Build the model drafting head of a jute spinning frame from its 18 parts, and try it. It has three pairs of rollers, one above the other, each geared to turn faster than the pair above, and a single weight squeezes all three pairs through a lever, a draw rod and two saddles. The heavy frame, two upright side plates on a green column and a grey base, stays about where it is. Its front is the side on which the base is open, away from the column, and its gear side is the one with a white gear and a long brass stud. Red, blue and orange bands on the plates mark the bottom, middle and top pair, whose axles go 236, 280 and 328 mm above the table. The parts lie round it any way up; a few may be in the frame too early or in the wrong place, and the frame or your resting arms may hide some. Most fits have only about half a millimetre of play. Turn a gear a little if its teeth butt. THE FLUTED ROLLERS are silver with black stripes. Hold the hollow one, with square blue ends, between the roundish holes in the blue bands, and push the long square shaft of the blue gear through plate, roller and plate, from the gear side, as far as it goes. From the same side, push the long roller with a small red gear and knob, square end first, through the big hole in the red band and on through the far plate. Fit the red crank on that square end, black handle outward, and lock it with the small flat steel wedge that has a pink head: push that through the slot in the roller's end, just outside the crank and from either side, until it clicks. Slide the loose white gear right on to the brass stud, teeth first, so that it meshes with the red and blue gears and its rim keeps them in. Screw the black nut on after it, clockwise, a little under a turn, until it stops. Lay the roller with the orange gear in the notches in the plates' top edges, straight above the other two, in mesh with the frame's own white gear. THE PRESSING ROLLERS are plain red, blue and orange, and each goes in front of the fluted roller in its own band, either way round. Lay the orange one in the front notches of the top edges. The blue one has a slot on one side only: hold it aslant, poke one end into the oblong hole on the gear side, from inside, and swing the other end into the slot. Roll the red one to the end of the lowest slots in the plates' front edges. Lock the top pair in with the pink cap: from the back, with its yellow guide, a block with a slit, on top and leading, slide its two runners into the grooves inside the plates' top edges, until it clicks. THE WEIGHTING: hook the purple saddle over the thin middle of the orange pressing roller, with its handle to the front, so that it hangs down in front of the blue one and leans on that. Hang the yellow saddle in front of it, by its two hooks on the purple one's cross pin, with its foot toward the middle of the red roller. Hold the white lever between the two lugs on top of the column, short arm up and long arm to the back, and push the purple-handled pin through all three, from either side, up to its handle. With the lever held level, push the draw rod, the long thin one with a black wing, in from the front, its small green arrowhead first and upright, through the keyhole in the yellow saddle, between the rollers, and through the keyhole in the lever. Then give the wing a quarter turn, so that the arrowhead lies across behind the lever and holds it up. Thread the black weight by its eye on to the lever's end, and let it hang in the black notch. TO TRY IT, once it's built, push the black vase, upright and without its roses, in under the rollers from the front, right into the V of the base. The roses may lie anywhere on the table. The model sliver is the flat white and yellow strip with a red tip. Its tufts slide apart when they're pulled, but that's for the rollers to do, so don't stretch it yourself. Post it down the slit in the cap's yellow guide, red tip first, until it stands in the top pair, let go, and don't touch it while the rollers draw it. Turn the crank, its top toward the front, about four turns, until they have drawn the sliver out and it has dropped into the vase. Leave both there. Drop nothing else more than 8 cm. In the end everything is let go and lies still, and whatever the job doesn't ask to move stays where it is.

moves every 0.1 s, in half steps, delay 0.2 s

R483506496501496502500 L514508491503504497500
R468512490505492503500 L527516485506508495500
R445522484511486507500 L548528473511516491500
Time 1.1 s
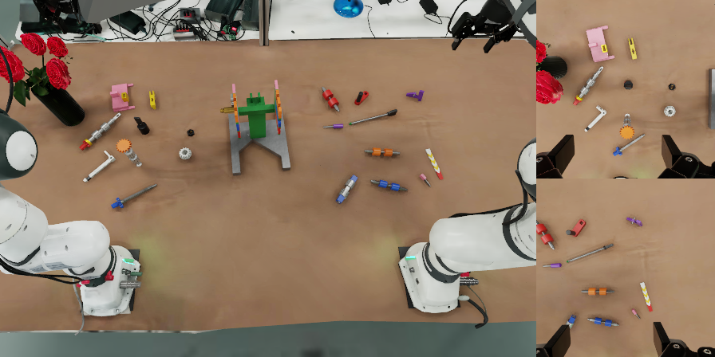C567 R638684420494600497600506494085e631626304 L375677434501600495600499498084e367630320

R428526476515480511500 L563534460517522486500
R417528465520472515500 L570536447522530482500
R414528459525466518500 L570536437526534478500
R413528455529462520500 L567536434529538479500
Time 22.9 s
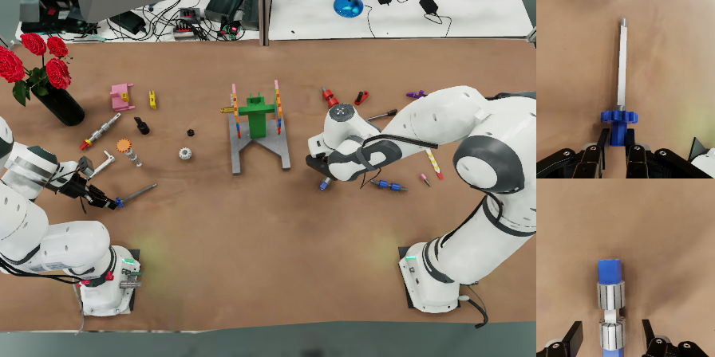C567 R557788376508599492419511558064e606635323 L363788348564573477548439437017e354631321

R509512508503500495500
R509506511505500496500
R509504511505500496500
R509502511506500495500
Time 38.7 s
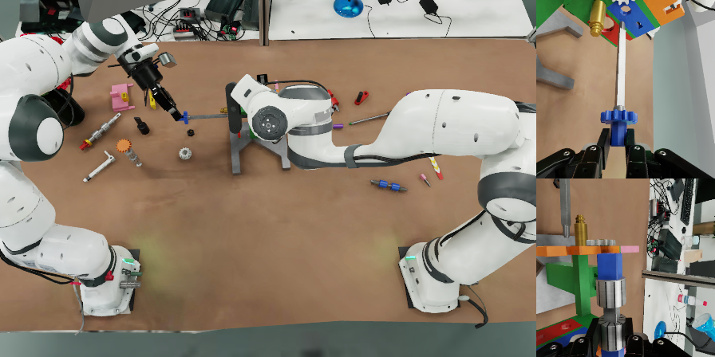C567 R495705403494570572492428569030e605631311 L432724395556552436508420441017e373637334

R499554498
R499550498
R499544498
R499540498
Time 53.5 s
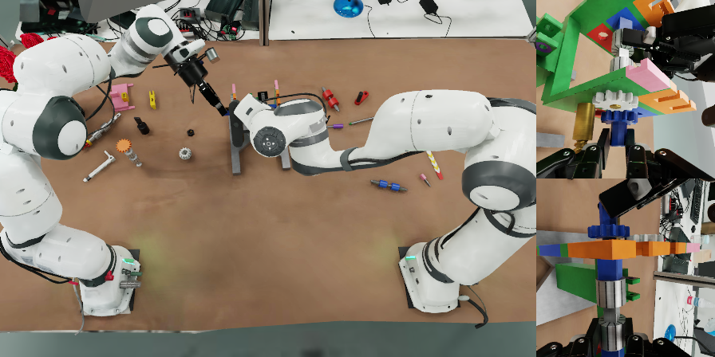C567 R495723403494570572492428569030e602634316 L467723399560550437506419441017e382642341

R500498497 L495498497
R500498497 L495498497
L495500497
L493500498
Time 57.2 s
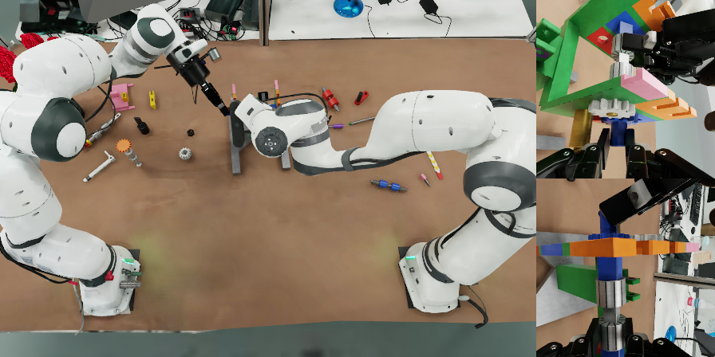C567 R495723403493570571492428569030e602634315 L469723398560552439507420440017e382642340

R500498500499500498519 L500502500500502500505
R501500502499502498513
R512508508 L494500502
R516514513 L491500505
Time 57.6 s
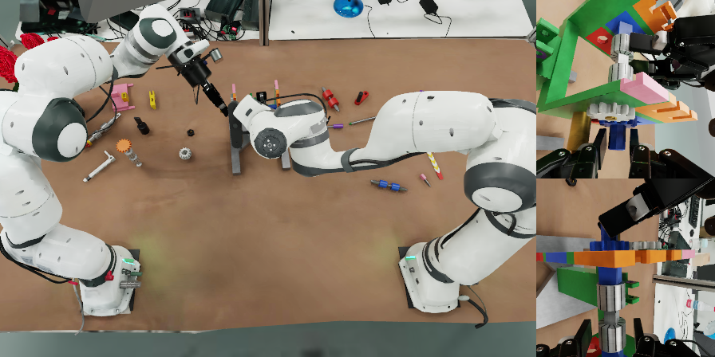C567 R493721401492569572492428569049e602634315 L470724398559552438508420440022e383642340

R516514513 L490498503
R516514513 L490498503
R515514511 L490498503
R515514511 L488498502
R515514511 L488498502
R515514511 L488498502
R515514511 L488498502
R512514511 L488498502
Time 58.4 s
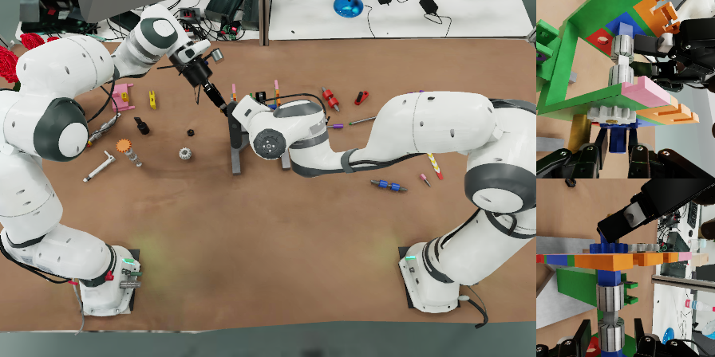C567 R494721401493569572492428568048e602634315 L470724398559552438508420440022e383642340

R510514509 L488498502
R505512506 L490498503
R504512505 L493498501
R503512503 L494498499
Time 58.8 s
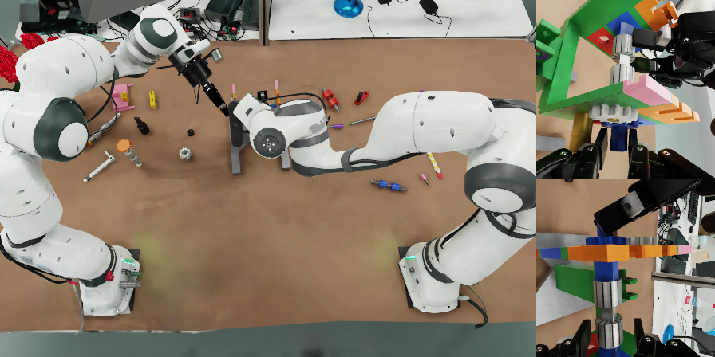C567 R495722403494569572493428569048e602634315 L469724399559552438508420440022e383642340

R503512503 L496498495
R503512503 L496498495
R503512503 L496498495
R501512502 L496498495
R501510502 L496498495
R498506501 L496498495
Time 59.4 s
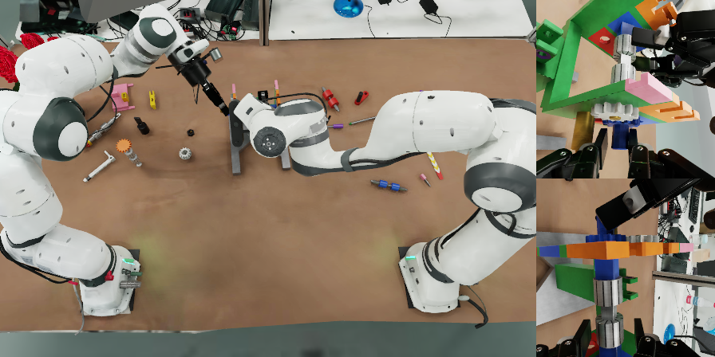C567 R495722403495570572493428569048e602634315 L469724399559552438508420440022e383642340

L496498495
L496498495
L496498495
R498490491 L488490505
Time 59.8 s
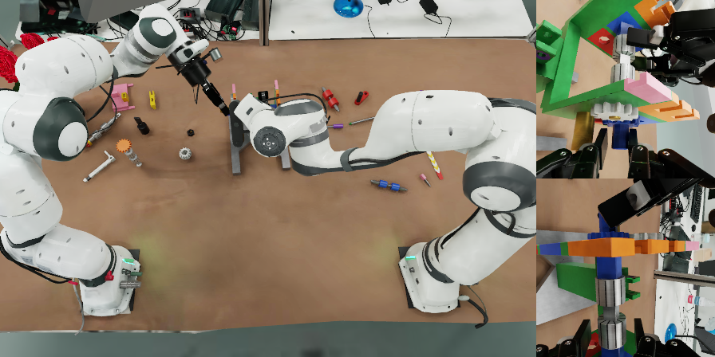C567 R496723403495570571493428569048e602634316 L469724399559552438507421439022e382642341

R499480480 L480484514
R500470472 L474476522
R502460465 L472472529
R504450458 L470468533
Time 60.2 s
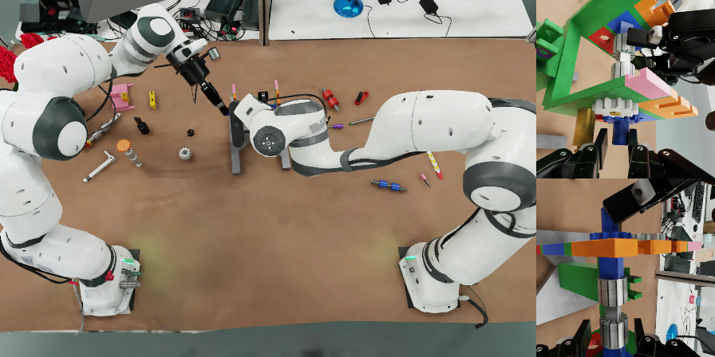C567 R495723402495571570492429570048e602634315 L467723400559552438507421440022e382642341

R510448453 L470466536
R518436446502502499512 L450474534500506513540
R525426440499502496512 L432482531501512523540
R534414441498504494511 L428492529502516530540
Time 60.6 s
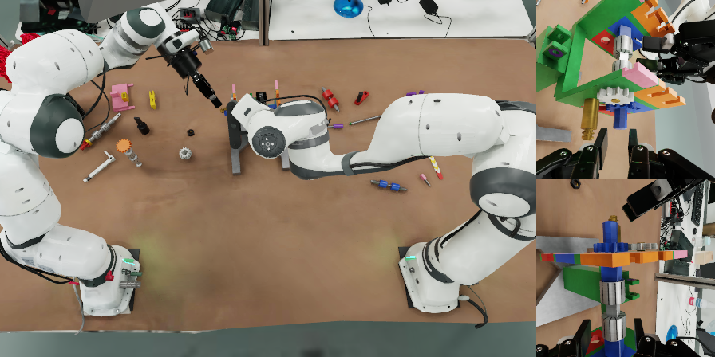C567 R494717397494571570493430571048e604632311 L460718404558553439507421439023e380642342

R541406443498506494500 L433498529501516533540
R543408446498508494500 L442504527501514533537
R552412449494508492500 L442510530501512533525
R557416453491510492500 L439512533501512533513
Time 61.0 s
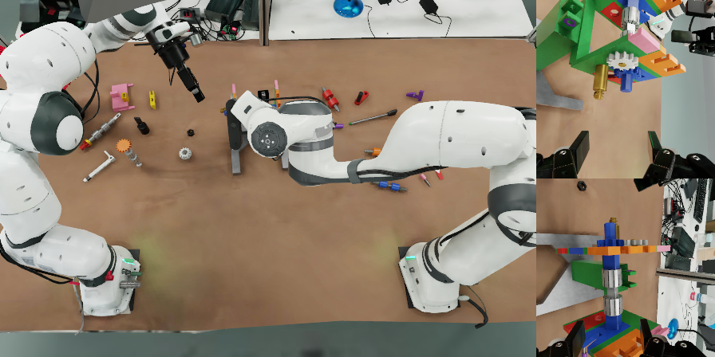C567 R497705389497574567493433574060e608629304 L447717406544563436513425435071e379643343

R559416456488510492500 L434512534501512533500
R543436470493508495500 L459510526499508524500
R551444471492508494500 L456510529500508526500
R561450470489510493500 L447514531500510528500
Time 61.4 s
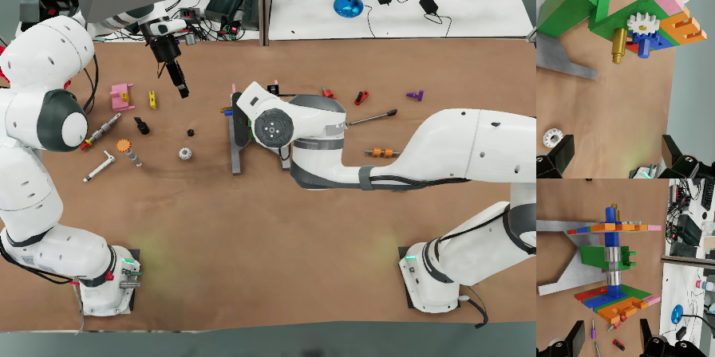C567 R505695382503578562494438578060e613627297 L436718410530569434519428433084e379646346

R577448467485512492500 L436516535501512533500
R560452479491510495500 L459512529500508526500
R570460481491512495500 L463512531502508524500
R580470480486514493500 L462514529502510527500
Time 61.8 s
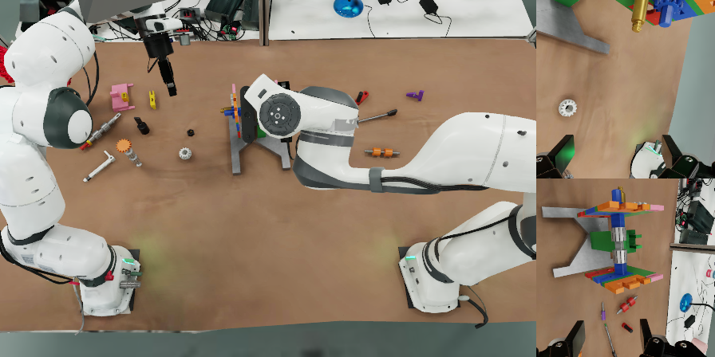C567 R513689378509583556495445583060e617627293 L425720413517573434524432431084e380648349

R594476479484514490500 L453514531503514531500
R603486480484514490500 L448516535503514534500
R607494481485514492500 L447518539503516534500
R610506482485516492500 L445520540504516533500
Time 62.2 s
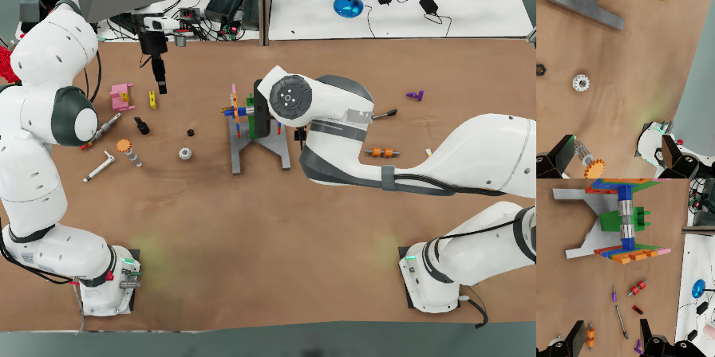C567 R525687374517587546498454589060e621626289 L414722417500576435530437428084e381652353

R585506487489512493500 L467516532502512524500
R585516489489512493500 L466514531502512524500
R588524487488512492500 L458514535503514526500
R599534488485514492500 L447516539503516529500
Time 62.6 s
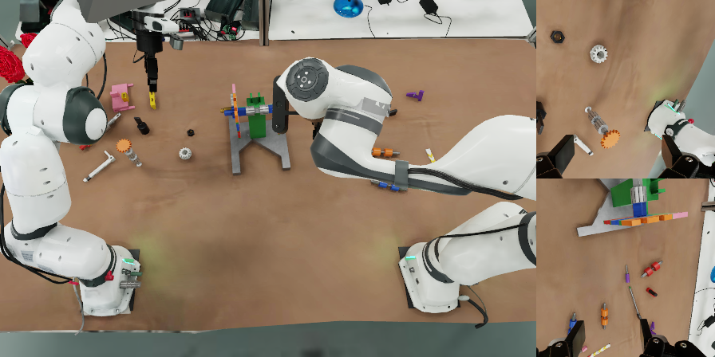C567 R535689373522590538502460592060e624626286 L407724420488576436534442426084e383656356

R580524490491512495500 L466512531502512522500
R579528492491510495500 L470514530501512523500
R582534489492510494500 L470514530502514527500
R591542487489512493500 L463514534503516531500
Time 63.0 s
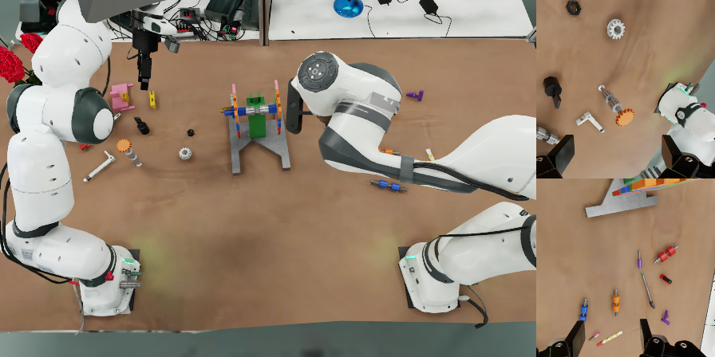C567 R545694372527592530505468595060e626626285 L398725424476574438536447423084e385660358

R575530490493510495500 L479512525502512524500
R576536491493510495500 L476512528502512524500
R576540491493510495500 L464512532503514526500
R583550491491510495500 L452514540504516530500
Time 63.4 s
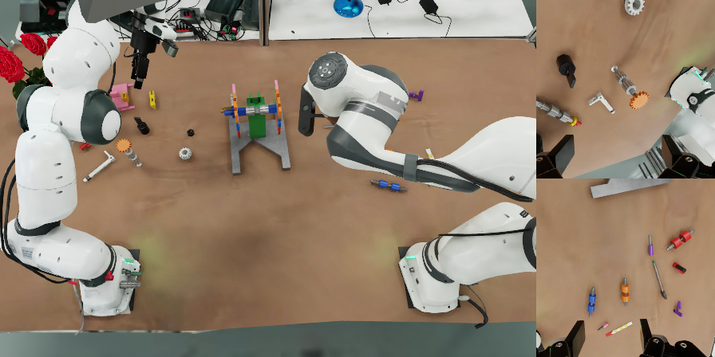C567 R555701371532592523508473596060e628626283 L391727428463571440538453420084e387663360

R566538492495508497500 L469512531504512523500
R565542493495508497500 L471516534504512523500
R565548493493508498500 L468518540503514526500
R571558495493510498500 L459518547504518530500
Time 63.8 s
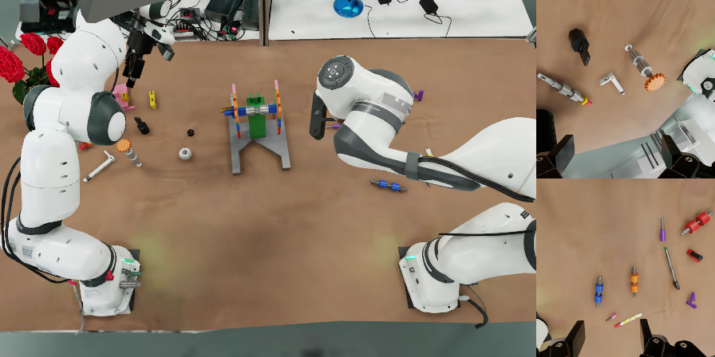C567 R564708369536592515512479597060e629626282 L382728431451566443540459418084e389666361

R557544500494506499500 L475518542505514522500
R557550500497506500500 L479520541506514523500
R556554498497506500500 L478516542506516526500
R561564496497508500500 L470514546507518530500
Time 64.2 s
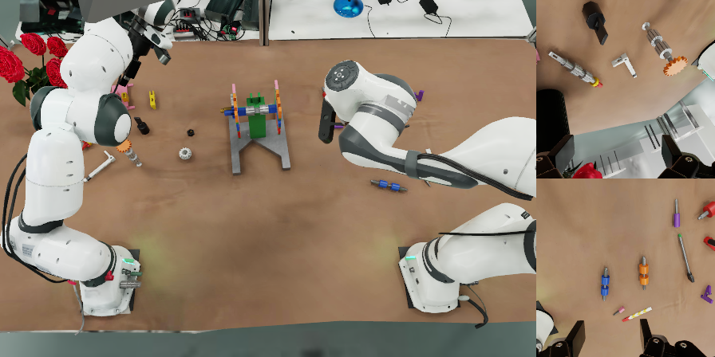C567 R572717369539591509515484598060e629626283 L375730435441560446541464416084e390670363

R550548497 L482514538505516525500
R550552497497506500500 L478518539505516525500
R551558499497506500500 L469518544505516527500
R556568498494506499500 L458518550507518530500
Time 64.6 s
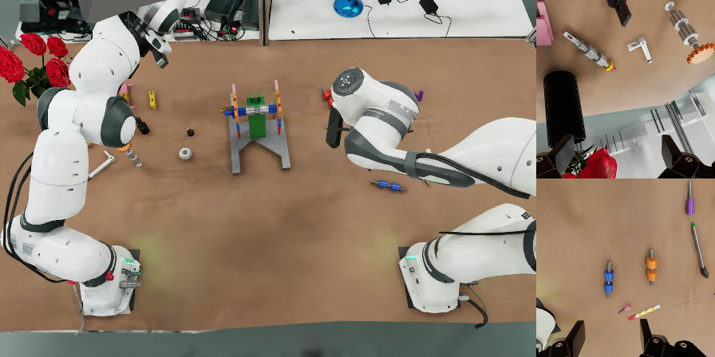C567 R579726368541591504518488598060e629626283 L369731440430552451540472413084e392673364

R544554503 L472516539504514523500
R544560503496504498500 L475516539505514525500
R542566504496506498500 L474514540505516527500
R548578504495506497500 L470514546506518532500
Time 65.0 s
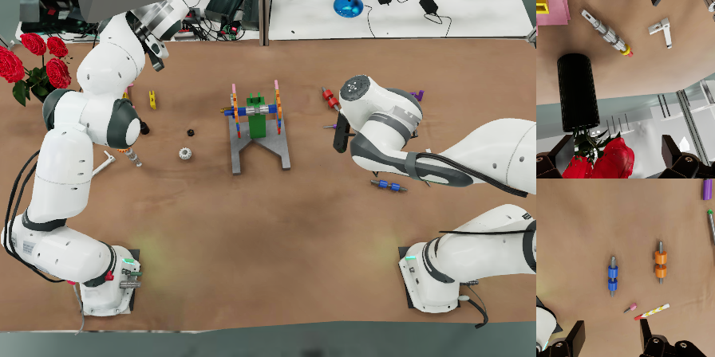C567 R586734367542591499521491597060e629626284 L362733445422544455539478411084e393676365

R539562506497504497500 L483514535505516525500
R540566508496504495500 L484514534506516526500
R542570510498504494500 L485512536506516529500
R549580512496506493500 L481510539508516532500
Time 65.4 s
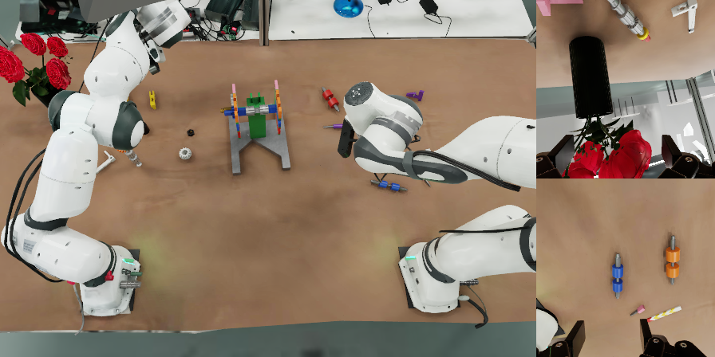C567 R591744365543590493524496597060e627626288 L356734450415535461536483408084e394680366

R541562512499504493500 L490510532509514526500
R543568511501504494500 L488514533509514526500
R543572511502504493500 L487512534510516531500
R545576510502504493500 L484510537508516532500
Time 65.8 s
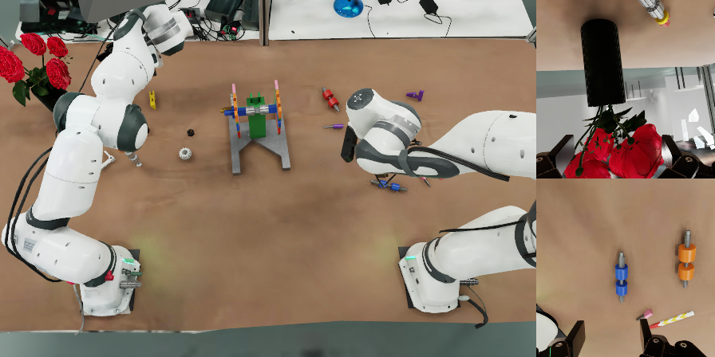C567 R596755365544589488526501597060e624626294 L351735454409525465533489406084e395684367

R539560509505504493500 L492510528508514525500
R533554509505504493500 L493510519507512520500
R529548510505502493500 L493506514507512518500
R529544510506502495500 L492502512507512515500
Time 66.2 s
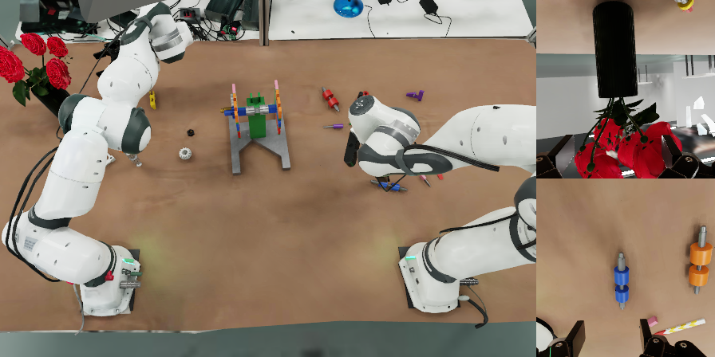C567 R600764364544588484527503596060e622626300 L347736457406514470530494405084e396687368

R528540508506502495500 L493502511507510512500
R523530509506502495500 L498502507506510511500
R520526509506502495500 L505500506505508506500
R519522510507502496500 L511500507505508506500
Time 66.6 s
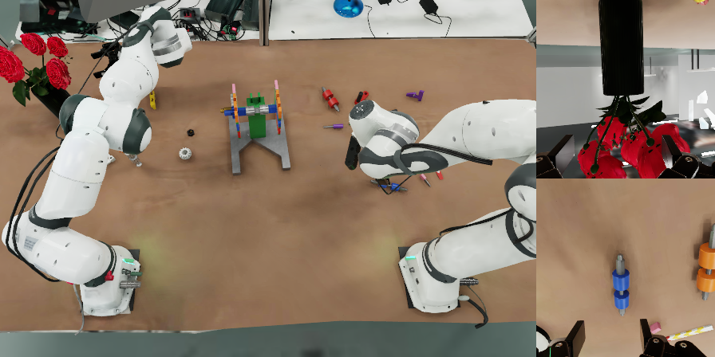C567 R603770364545588483528504596060e621627305 L344736458405510472528497404084e396687368

R522522511509500495500 L514498507505508503500
R522522511509500495500 L514498507505508503500
R522524508509502495500 L514498507505508503500
R521522506507502496500 L512498505505508503500
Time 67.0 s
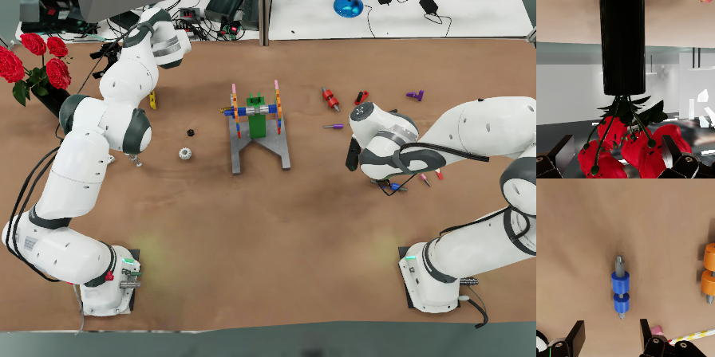C567 R604772364545587482528505596060e620627307 L343736458404509472528497404084e396687368

R519518507507502496500 L512498505504508505500
R516512510507500496500 L513498503503506503500
R513508510509500495500 L511498501
R512506511509500495500 L507496502
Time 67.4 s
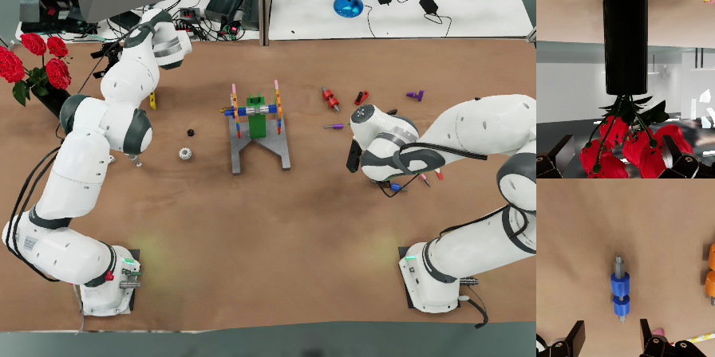C567 R605774363545587482529505596060e619628308 L344737458404508474526498404084e396687368

R512504511509500495500 L507496502
R512504511507500496500 L507496502
R512504511507500496500 L507498502
R512504511507500496500 L507498502
R512504511507500496500 L507498502
R512504511507500496500 L508498501
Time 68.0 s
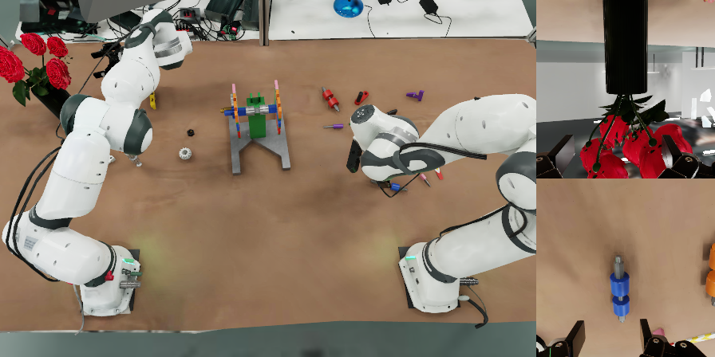C567 R605775363545587482529505596060e619628309 L344736458404508474526498403084e397687367

R509504508507500496500 L506498501
R507504502
R504504499
hold
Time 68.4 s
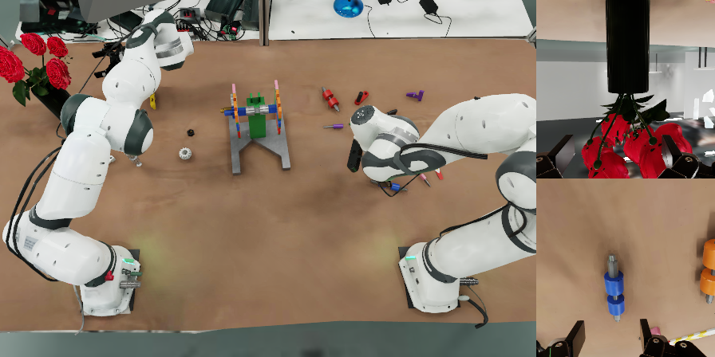C567 R606775365547587484529502596060e619628309 L345736458403508475525499403084e397686367

hold
hold
hold
hold
hold
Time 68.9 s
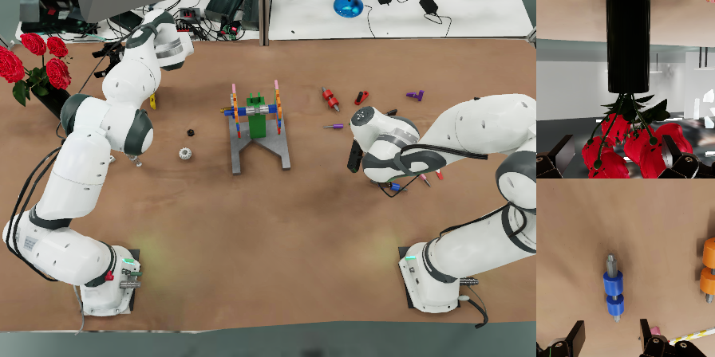C567 R606775365547587485529501596060e619628309 L345736459403508476524499403084e397686367

hold
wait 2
R510516497
R520534493499500496500
R529548491
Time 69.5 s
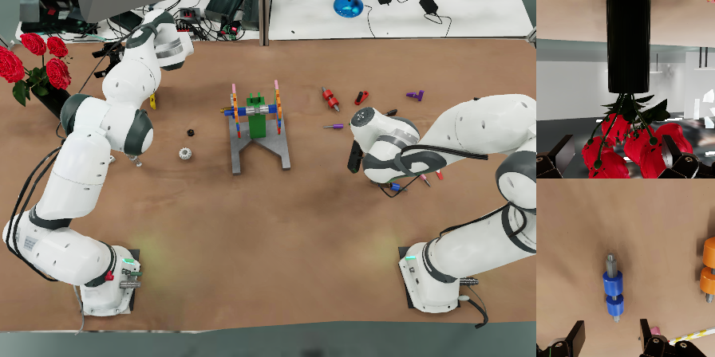C567 R607775365547587485529501596060e619628310 L345736459403508476524499403084e397686367

R531554490
R525550492496500495500
R520542493
R516534497
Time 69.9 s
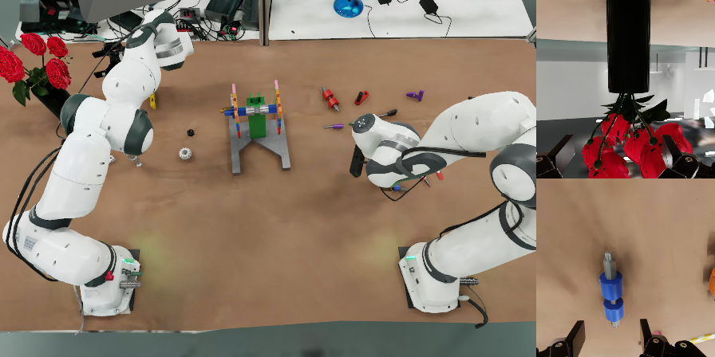C567 R611782363549586485528500596060e618629314 L345736459403508476524499403084e397686367

R512526498
R513520500
R513518500
R513518500
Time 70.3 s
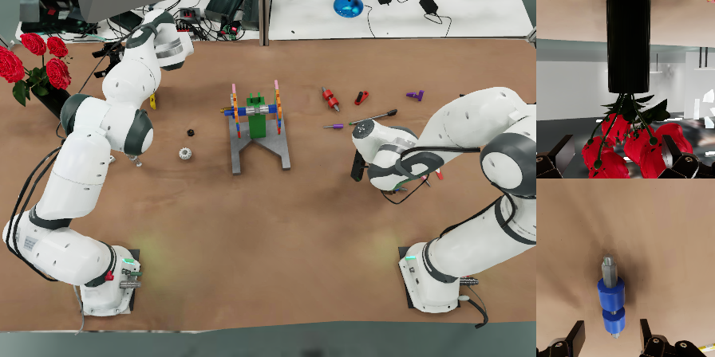C567 R613787362550585485528501596060e617631318 L345736459403508476524499403084e397686367

R513518497
R510514497
R507510499
R506506501
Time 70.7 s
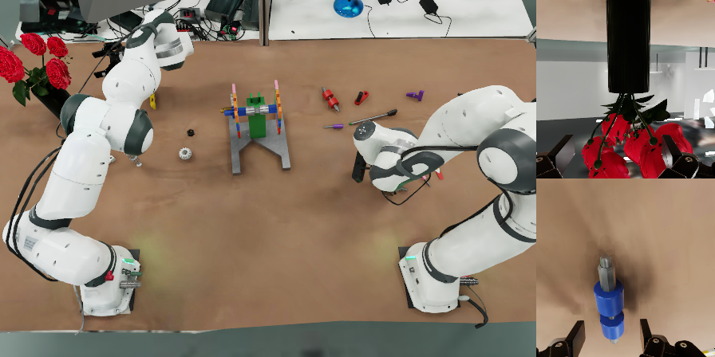C567 R614789362550585485528501596060e617631320 L345736459403508476524499403084e397686367

R504502502
R504502502
R504502502
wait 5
R500502500498500501460
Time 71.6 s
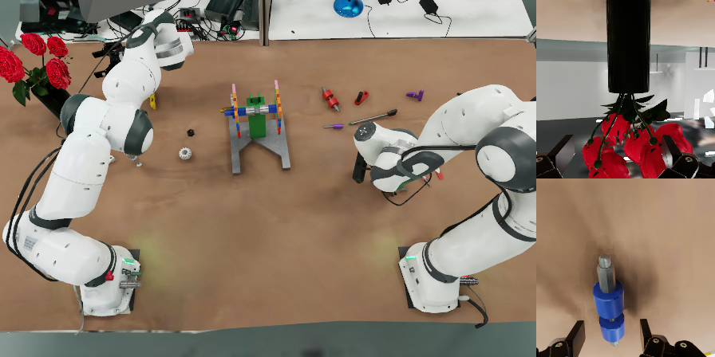C567 R615789362550585485528501596060e617632321 L345736459403508476524499403084e397686367

R500500500498500501460
R498500501500500500460
R498498501500500500460
R497498500500500500471
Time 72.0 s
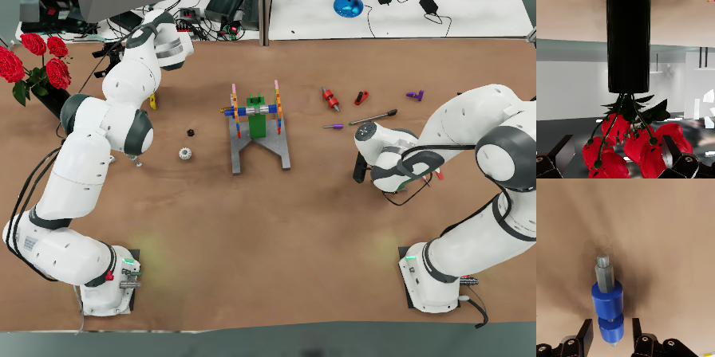C567 R615790362550585484529501596029e617632321 L345736459403508476524499403084e397686367

R497498500500500500475
R497498500500500500475
R497498500500500500475
hold
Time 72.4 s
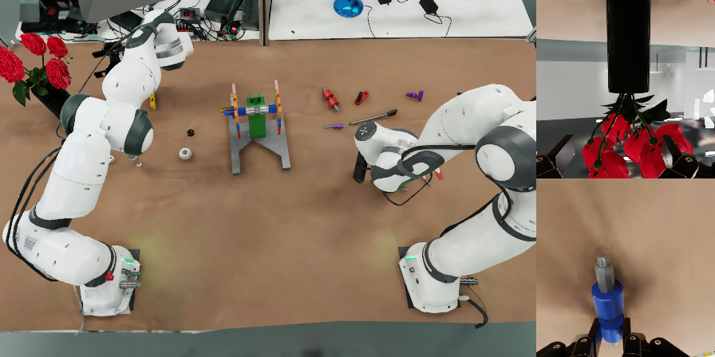C567 R615790362550585484529501596026e617632321 L345736459403508476524499403084e397685367

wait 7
L481508487500506503500
L460516474498512507500
L437520462497516513500
L421516452496520517500
L409504459496518514500
L404494466495512509500
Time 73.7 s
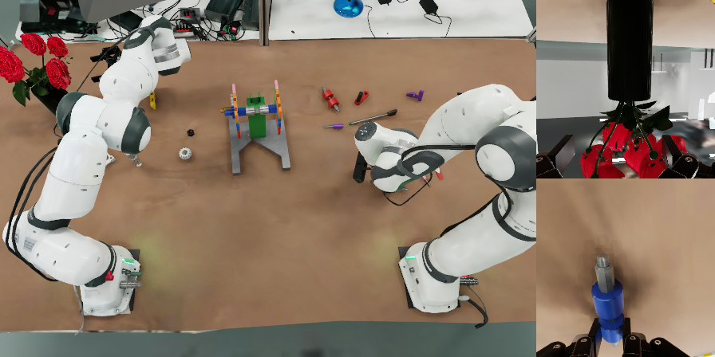C567 R615790362550585484528501596026e617632321 L338741455402506480520500402084e396680365

L401486475497508505500
L401484484498506504500
L427486493500506503500
L432490497500506503500
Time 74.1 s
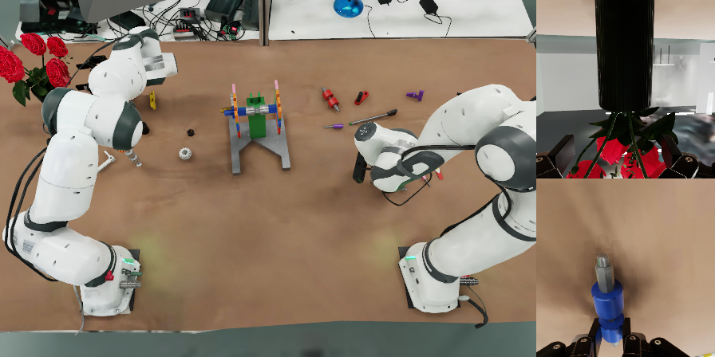C567 R615790362550585485528501596026e617632321 L325741450402502483517500401084e394673363

L440490500498506504500
L442490502498508504500
L444490502498506504500
L450490503500506503500
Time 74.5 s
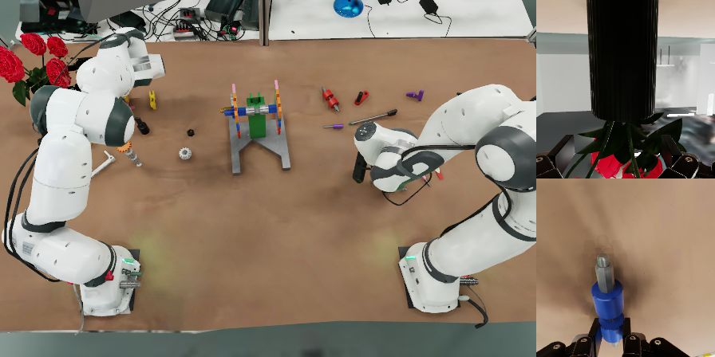C567 R615790362550585485528501596026e617632321 L316741448401503483517500401084e390670363

L457488505500506503500
L464488507500506503500
L474488509498506504500
L476488509498506504500
